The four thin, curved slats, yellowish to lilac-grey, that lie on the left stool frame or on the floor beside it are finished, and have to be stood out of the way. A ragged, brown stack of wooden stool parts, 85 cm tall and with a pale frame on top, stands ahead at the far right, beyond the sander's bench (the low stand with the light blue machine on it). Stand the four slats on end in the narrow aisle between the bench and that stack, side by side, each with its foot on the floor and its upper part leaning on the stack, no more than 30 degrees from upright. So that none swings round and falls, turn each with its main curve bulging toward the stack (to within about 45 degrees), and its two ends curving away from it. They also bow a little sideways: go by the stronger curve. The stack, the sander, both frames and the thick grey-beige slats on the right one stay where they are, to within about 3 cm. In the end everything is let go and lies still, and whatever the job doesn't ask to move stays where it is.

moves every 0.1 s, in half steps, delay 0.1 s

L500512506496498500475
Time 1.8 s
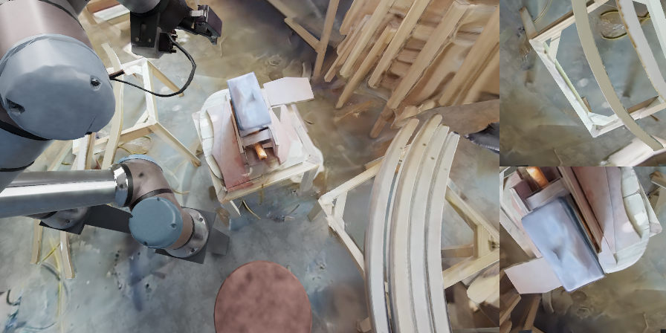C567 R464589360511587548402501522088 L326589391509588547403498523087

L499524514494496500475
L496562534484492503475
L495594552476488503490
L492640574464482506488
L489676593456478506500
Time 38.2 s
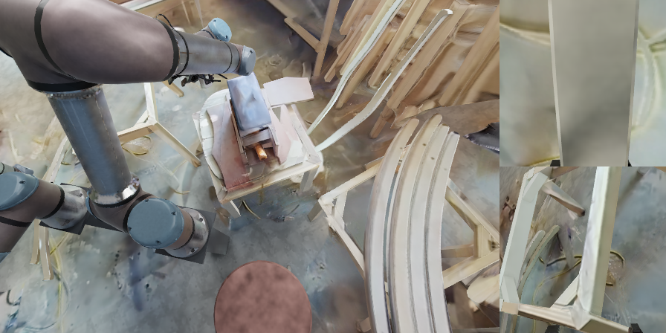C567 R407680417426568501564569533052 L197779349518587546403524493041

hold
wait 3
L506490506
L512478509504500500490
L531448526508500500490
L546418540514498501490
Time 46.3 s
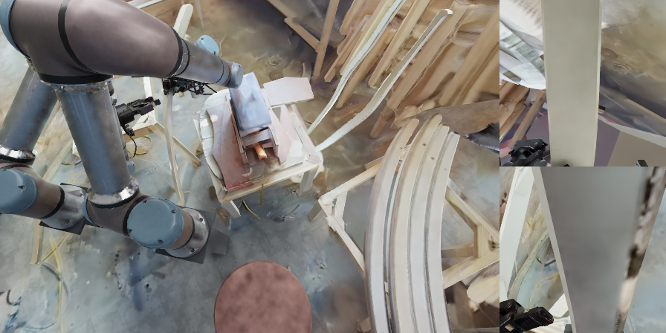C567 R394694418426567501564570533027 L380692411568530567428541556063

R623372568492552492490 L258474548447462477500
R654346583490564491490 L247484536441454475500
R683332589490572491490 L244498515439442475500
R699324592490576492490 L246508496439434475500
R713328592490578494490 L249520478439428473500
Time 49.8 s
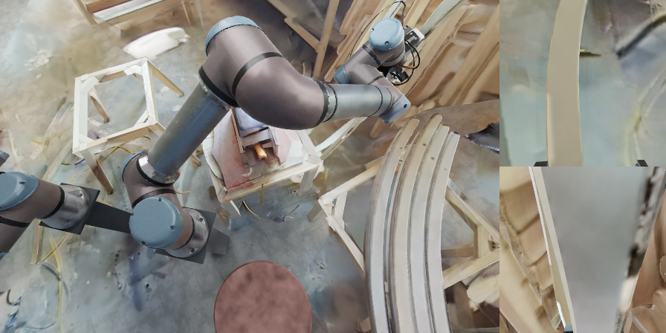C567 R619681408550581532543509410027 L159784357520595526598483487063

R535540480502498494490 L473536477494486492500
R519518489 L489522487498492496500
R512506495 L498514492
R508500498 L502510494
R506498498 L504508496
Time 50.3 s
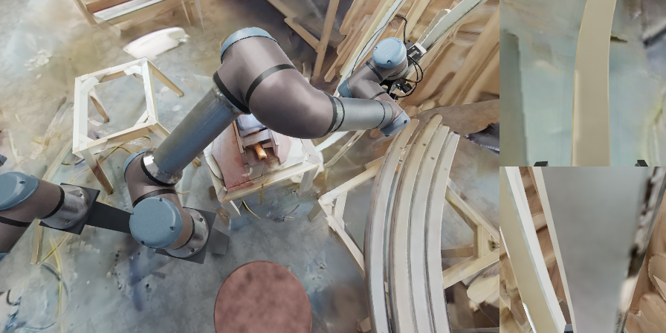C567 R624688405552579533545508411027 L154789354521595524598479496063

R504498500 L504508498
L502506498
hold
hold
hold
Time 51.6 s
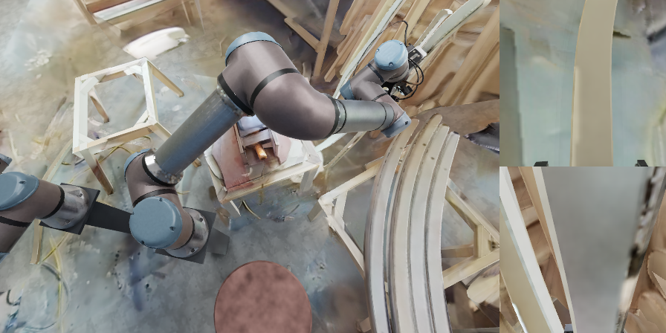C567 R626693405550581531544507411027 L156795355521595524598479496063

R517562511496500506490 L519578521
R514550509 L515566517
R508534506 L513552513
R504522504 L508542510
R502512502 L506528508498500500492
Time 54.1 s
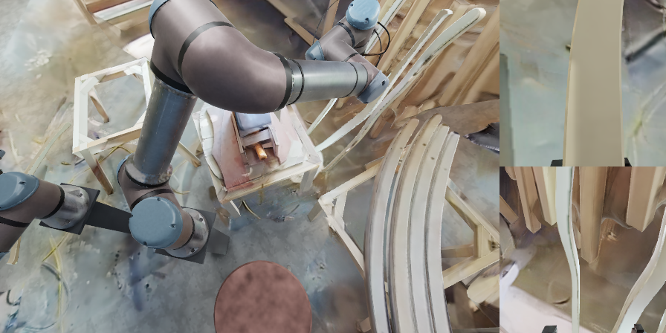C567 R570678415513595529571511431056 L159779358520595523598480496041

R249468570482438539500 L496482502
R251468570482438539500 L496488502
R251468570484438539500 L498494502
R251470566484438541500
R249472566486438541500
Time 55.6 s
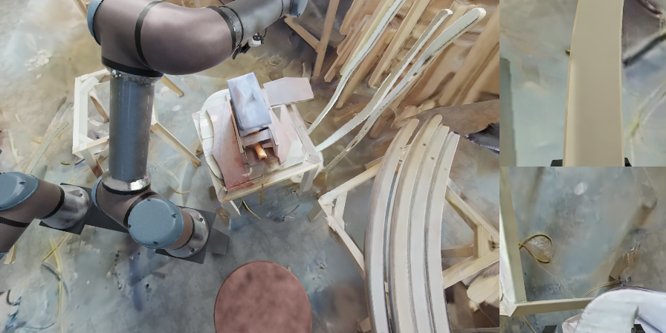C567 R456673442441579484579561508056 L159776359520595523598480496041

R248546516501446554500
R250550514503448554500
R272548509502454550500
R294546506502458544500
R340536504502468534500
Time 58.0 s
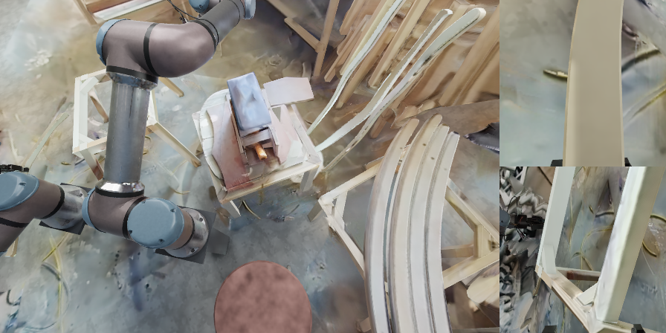C567 R400685445425551457539586534056 L169764367523595523597477499041

L652336623499488488490
L656334624499488488490
L660334624499488488490
L662334622500488490490
L668336620498490490490
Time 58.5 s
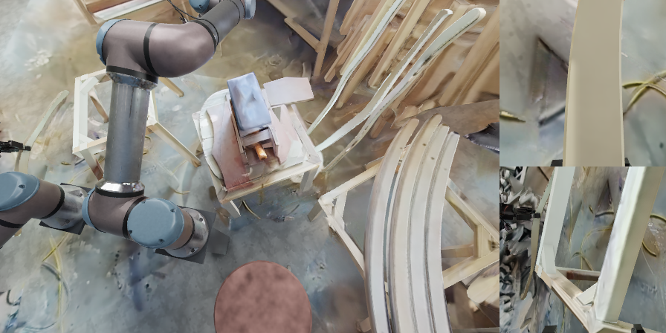C567 R400685445425551457539586534056 L191740386527593524596471505041

L672338618498490490490
L678344615496492490490
L684348611494492490490
L693356607492494490490
L699364602490496491490
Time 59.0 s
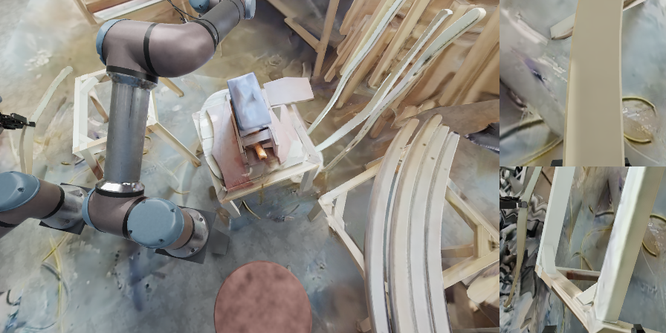C567 R400685445425551457539586534056 L217715404530592524594466510041

L711374596490498492490
L717384591488498495490
L726398583490500496490
L734410577492500498490
L742426568
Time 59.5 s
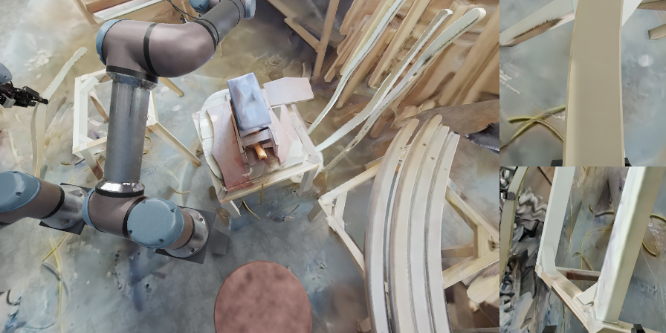C567 R400685445425551457539585534056 L248696419533592519592464514041

L747440562498500502490
L751454554504500504490
L755466548508502504490
L758480539514502503490
L760488533518502505490
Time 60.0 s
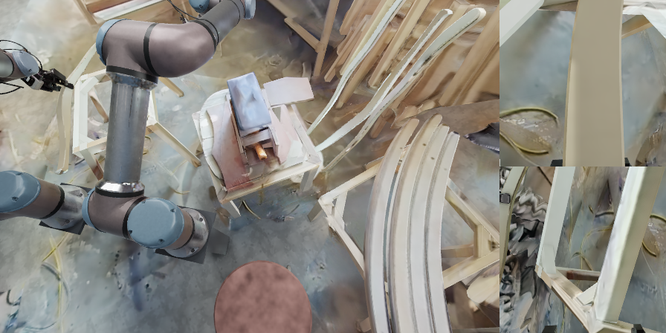C567 R400685445425551457539585534056 L285688428532593519593465513041

L762498527522502503490
L761504521526504503490
L761512515532506502490
L759516511536506502490
L759526507540508502490
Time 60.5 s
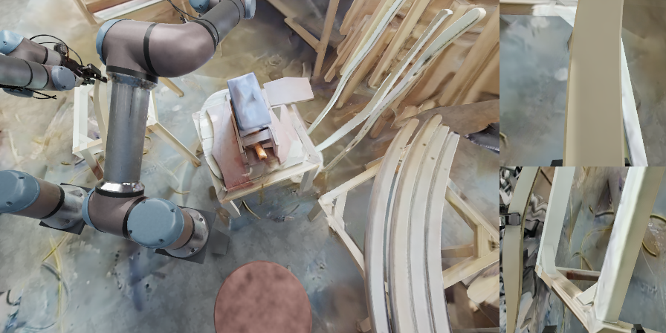C567 R400685445425551457539585534056 L324687433531591529594466507041

L756536503542510500490
L752546502548512500490
L748554500552514501490
L722558499552514501490
L698558498550514502490
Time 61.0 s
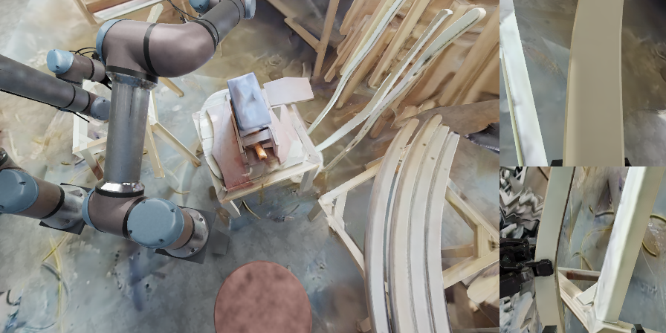C567 R400685445425551457539585534056 L363693435532582548594467494041

L652550497540512502490
L614542496532510502490
L574528498522506501490
L542518500514504501490
L522512499508502500490
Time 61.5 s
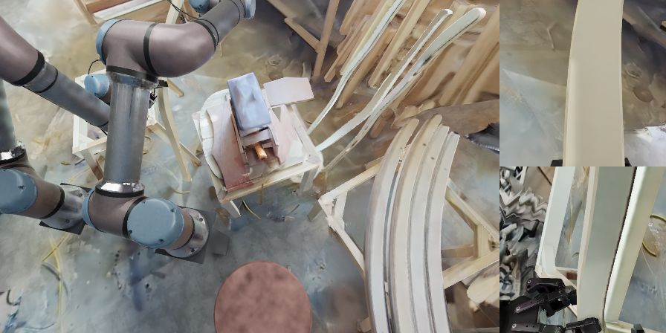C567 R400685445425551457539585534056 L385699434534571562594470482041

L510508500
L506506500
L504504500
hold
hold
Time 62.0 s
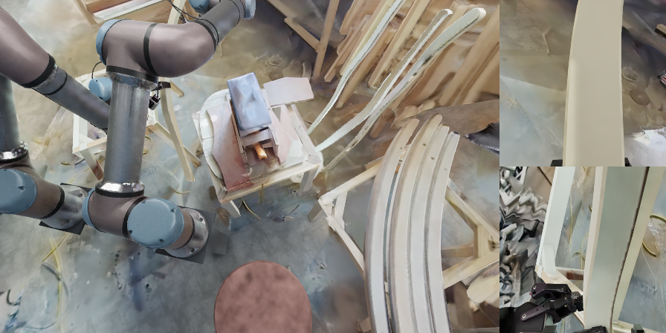C567 R400685445425551457539585534056 L387700434535569563594471481041

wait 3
R490510496
R482520495502500500500
R455540482504500500500
R431558471
R424560466
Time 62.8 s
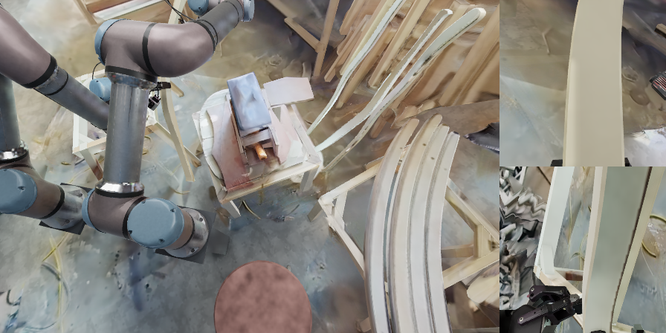C567 R398687444425551458539585535056 L387701434535569563594471481041

R424556464
R436546469
R449536472
R465524482502502500492
R479514489502502500492
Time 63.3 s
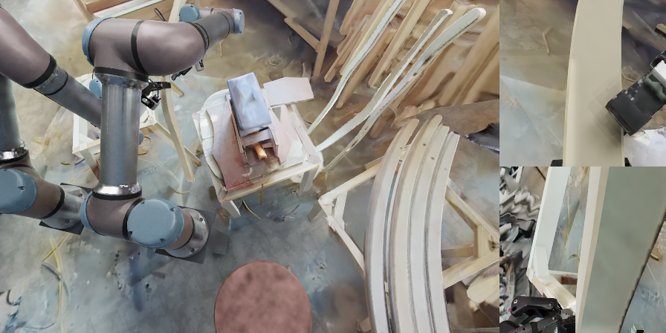C567 R388695439425552458539585536056 L387701434535569563594471481041

R488506495502500500460
R494502496500500500460
R496500498500500500460
R498500498500500500460
R498500498500500500468
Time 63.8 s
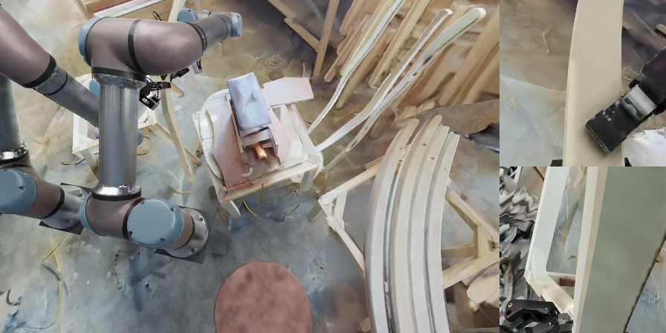C567 R386696439425552459539585536032 L387700434535569563594471481041

R498500498500500500469
R498500498500500500469 L500500500500500500522
R498500498498500500469 L500500500500500500522
L496492492500500500522
L491482484500500500522
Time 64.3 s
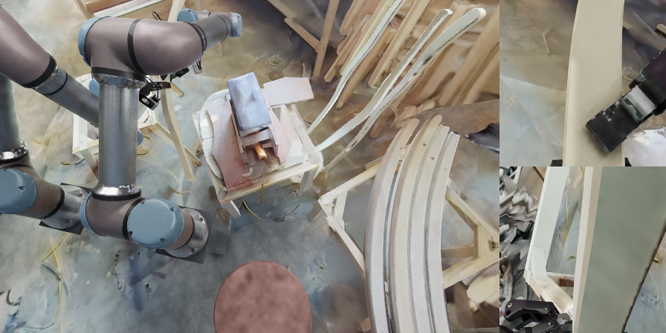C567 R386696438425552459539584536031 L387700434535569563594471481042

L470458463500498500520
L451438444498496500500
R512492507500506500490 L400434455498486500500
R523484513498510500490 L354440469498478500500
R556458529494526500490 L334460504498470502500
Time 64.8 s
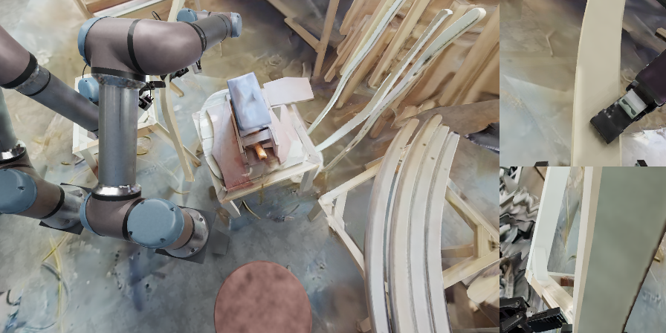C567 R386696438425552459539585535031 L381694429533569564594470483063

R586432546492538500490 L329478532500466502500
R625402566490554500490 L360490541500470502500
R658382580488566501490 L390498541500476502500
R685372591486574501490 L427502530500484502500
R703368598486578501490 L457502520500490500500
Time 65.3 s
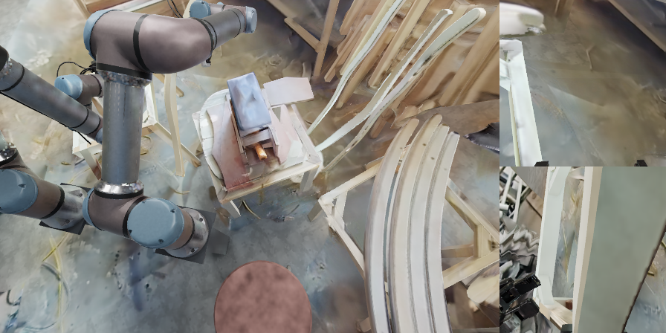C567 R400686446418550474546586522031 L359690433523570568596471497063

R717370601488580499490 L477502511
R727374603490578498490 L488502505
R735378603492576496490 L494504502
R741384600494574494490 L498504500
R747390598498572492490 L500504500
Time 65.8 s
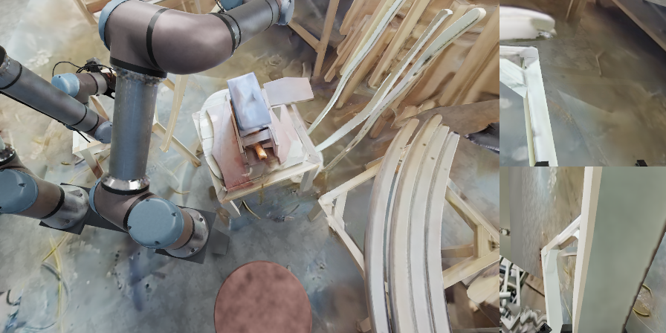C567 R432667461414550505550586496031 L355689435521569569596471500063

R751396596500570490490 L500504498
R755402590501568488490
R758406585501566486490
R764414579505564484490
R768424575505564480490
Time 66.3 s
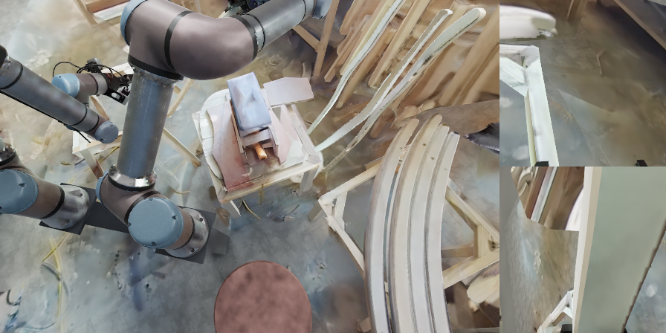C567 R470652476424555535550583477031 L354690435521570569596471501063

R772436569509562474490
R775444563511560469490
R777460554514558459490
R777472546516554453490
R774490537515552443490
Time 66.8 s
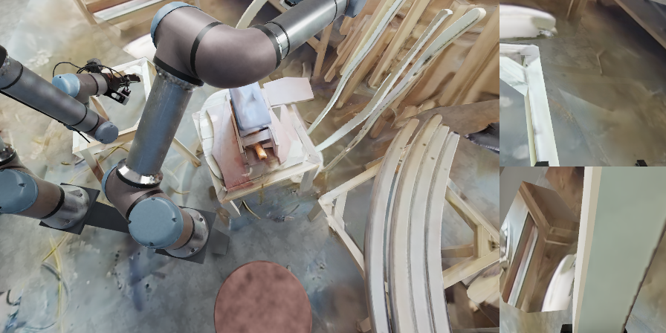C567 R510643486447562558552577464031 L355690434521570569596471500063

R772502527515550435490
R769514507509550429490
R764524491504548426490
R752540456488548424490
R741552426476546427490
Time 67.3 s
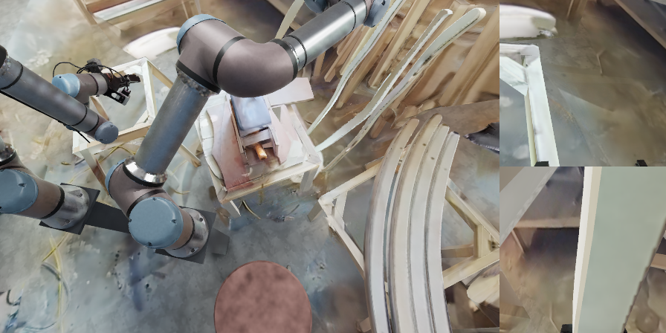C567 R551645490487570570565560453031 L354690434521570569596471500063

R713574385459544436490
R689592355445542443490
R658620332440542455490
R635644317438542463490
R614668324453544472490
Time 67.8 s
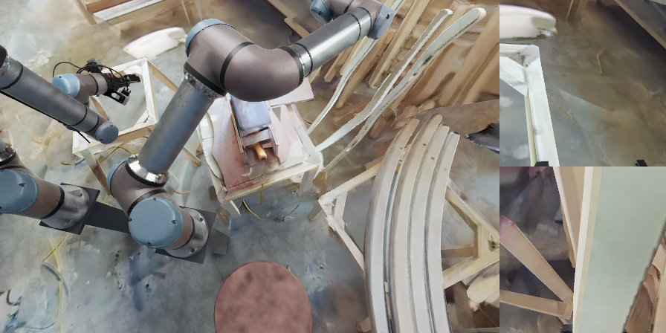C567 R582658473526582552565525429031 L354690434521570569596471500063

R598688335465544476490
R579694364483542481490
R565696387495538484490
R546664418503530488490
R533628440506522490490
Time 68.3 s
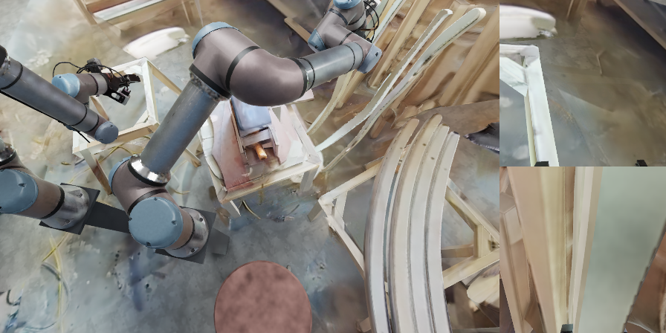C567 R596686450544584530550505413031 L355690434521570569596471500063

R520584463506514494490
R511550477504508496490
R507526488
R504514492
R502506496
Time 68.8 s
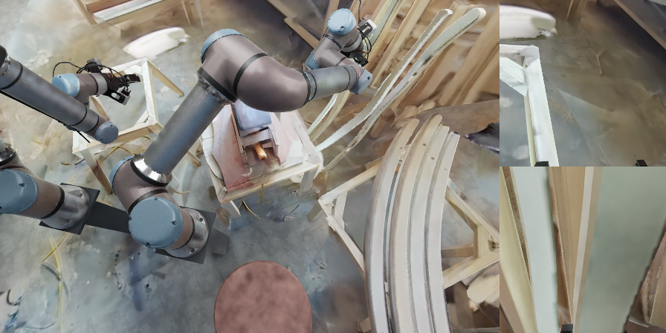C567 R599698445549582529543506410031 L355690434521570569596471500063

R502504496
hold
hold
hold
hold
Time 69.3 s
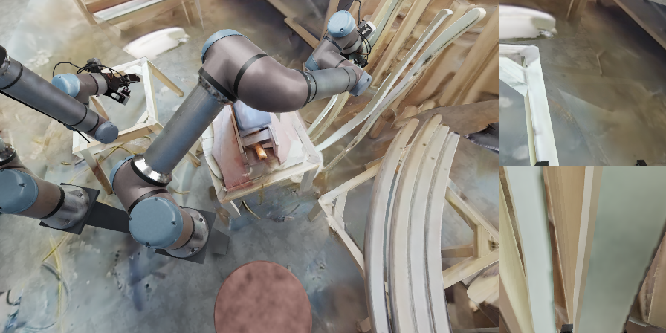C567 R599699444550582529543506410031 L355690434521570569596471500063

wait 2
R502512502
R504524502500502504490
R512550503498502506490
R518570507498502508490
R520574509496502508490
R518570509496502506490
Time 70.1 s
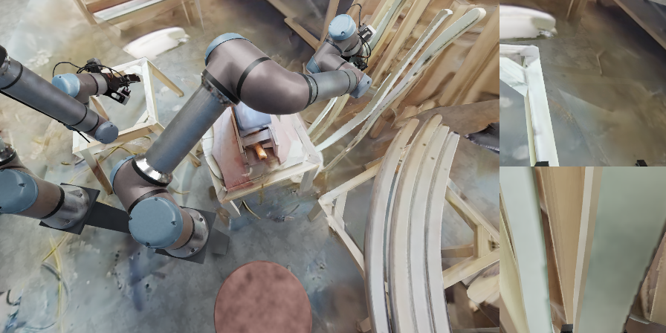C567 R600704444548583528542506410031 L355690434521570569596471500063

R516558509
R512548507
R510532506
R506520504
R504510502
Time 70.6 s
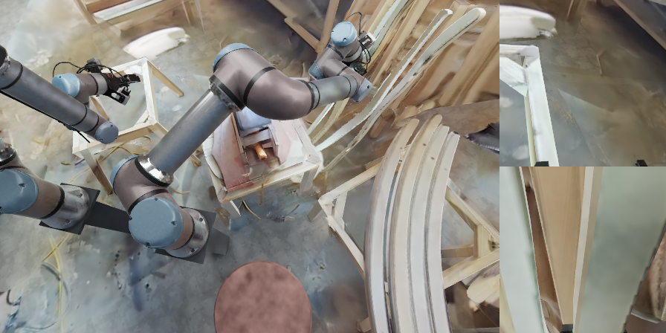C567 R603713446547584526542505409031 L355690434521570569596471500063

R502504502
R500502500500500502516
R500500500500500502516
R500500500500500502516
R500500502500500502516
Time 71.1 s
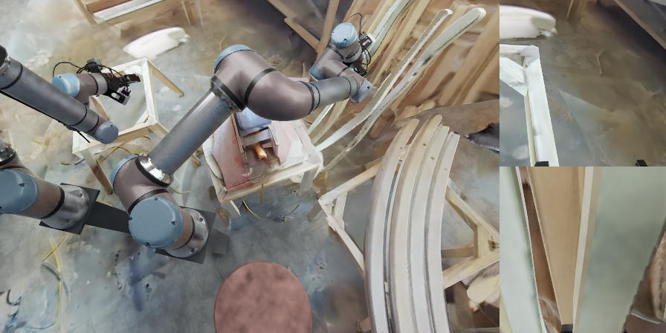C567 R603714446546585526541505409033 L355690434521570569596471500063

R494488496500500500511
R486476493
R465438480
R448400470
R432372461
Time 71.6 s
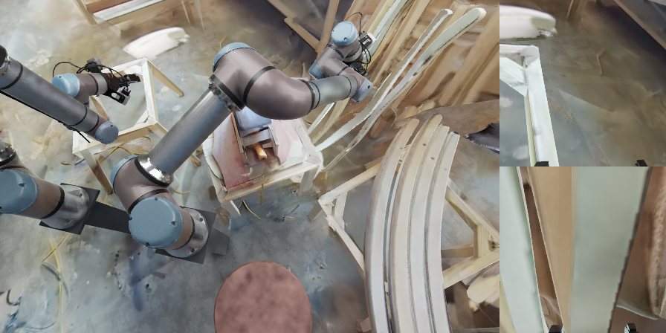C567 R601711445546585526541506409047 L355690434521570569596471500063

R420354456
R430370461
R440392467
R459426478
R473454487
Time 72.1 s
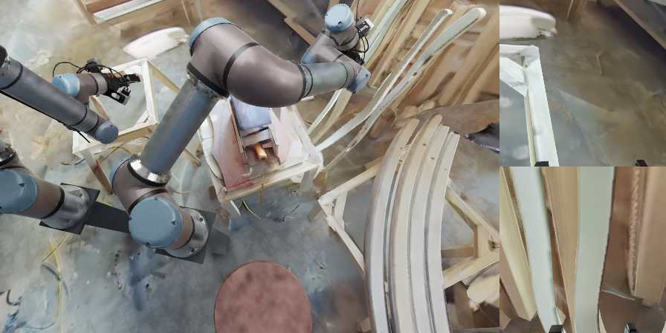C567 R592693439546585526541506409047 L355690434521570569596471500063

R486474493
R492486496
R496492500
hold
hold
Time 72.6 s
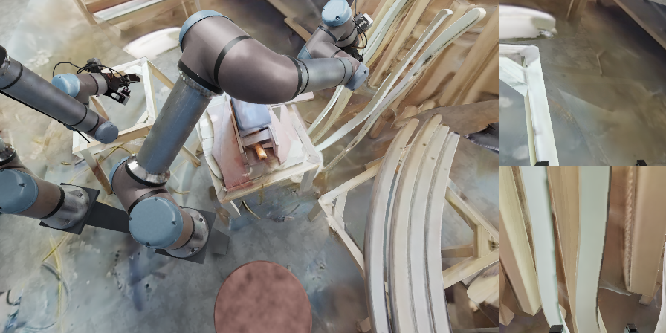C567 R589688438546585526541506409047 L355690434521570569596471500063

R502504502
R504504502
R504504500
R502506500
R502506500
R500504500
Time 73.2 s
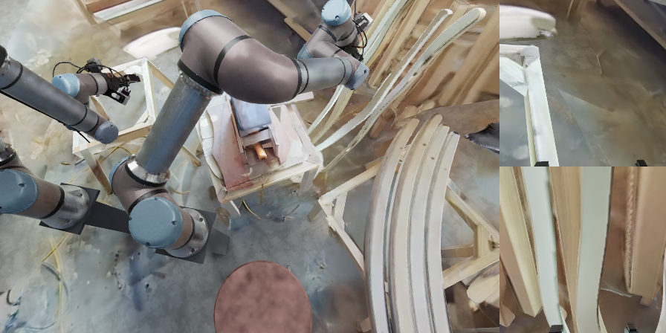C567 R589688438546585526541506409047 L355690434521570569596471500063

hold
hold
hold
hold
hold
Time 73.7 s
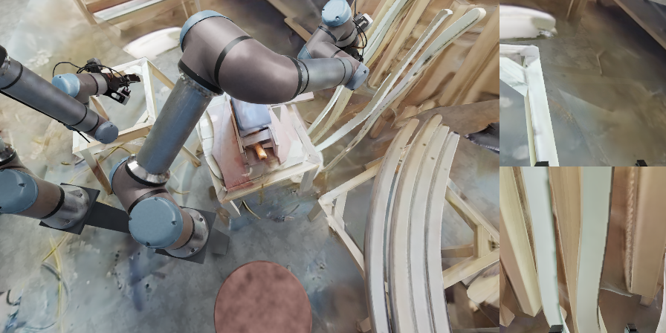C567 R589688438546585526541506409047 L355690434521570569596471500063

hold
hold
hold
hold
hold
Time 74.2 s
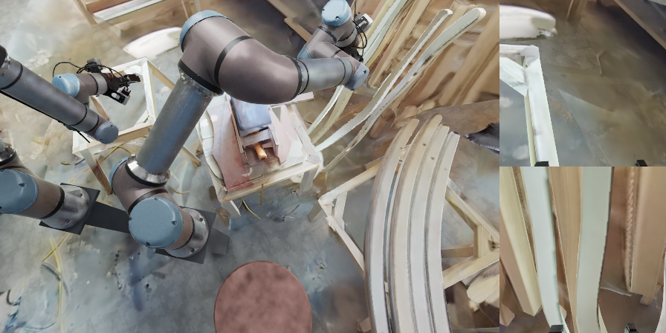C567 R589688438546585526541506409047 L355690434521570569596471500063

hold
hold
hold
hold
hold
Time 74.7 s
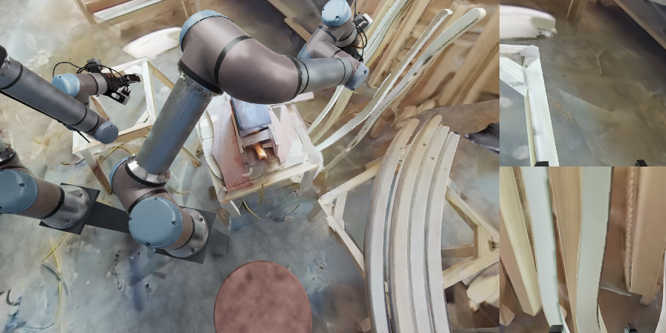C567 R589688438546585526541506409047 L355690434521570569596471500063

done
